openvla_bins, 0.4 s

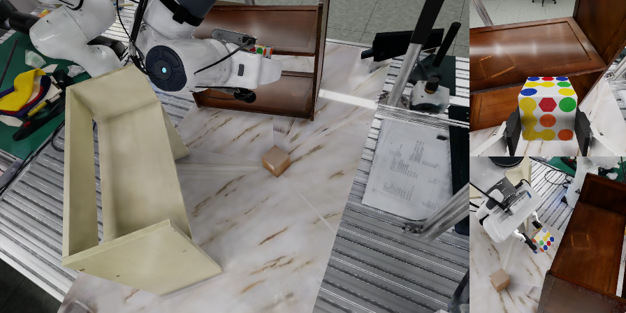R 51 -237 703, 49 -32 81, 86 33 -39, 55. Camera 771, -18 -52 -84

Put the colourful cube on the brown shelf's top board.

115 91 144 175 133 94 45
